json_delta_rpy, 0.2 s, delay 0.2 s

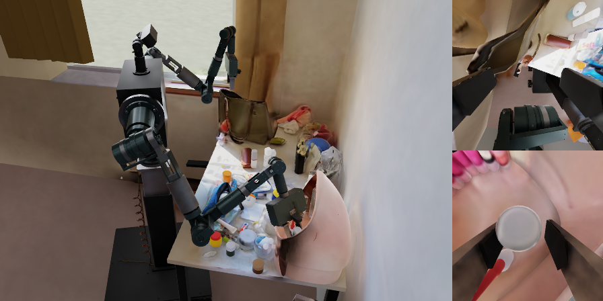R 528 -509 165, 24 -43 -87, -87 -49 1, 46. L 423 404 378, -1 -2 -100, 1 -100 2, 80. Camera 149 -1369 1162, 11 82 -56, 99 -14 0

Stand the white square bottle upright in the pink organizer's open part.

{"right": {"position": {"x": -8.9, "y": 36.6, "z": 22.7}, "rotation": {"roll": -0.4, "pitch": -0.3, "yaw": 4.8}, "grip": 0.58}}
